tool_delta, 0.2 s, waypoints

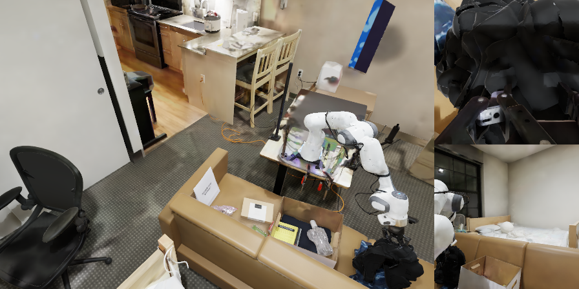R 1014 1388 688, 18 91 -37, 50 -40 -77, 52. Camera 1680, 0 66 75, 100 0 0

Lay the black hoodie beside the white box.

R497493536497500501460
